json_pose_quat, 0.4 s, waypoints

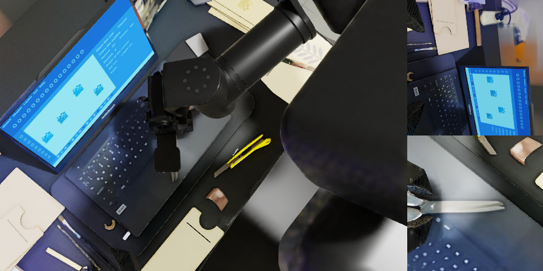R 329 17 50, 0 0 -100, 75 67 0, 34. L 262 326 203, 78 -23 -58, -26 -96 3, 95. Camera 138 134 1007, 13 -16 -98, -77 -64 0
{"right": {"position": [0.329, 0.017, 0.050], "rotation": [0.000, -0.409, -0.912, -0.001], "gripper": 0.034}, "left": {"position": [0.262, 0.326, 0.203], "rotation": [0.072, 0.882, -0.112, 0.452], "gripper": 0.095}}

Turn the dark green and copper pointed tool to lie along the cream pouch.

{"right": {"position": [0.320, -0.003, 0.080], "rotation": [0.000, -0.408, -0.913, 0.000], "gripper": 0.035}}
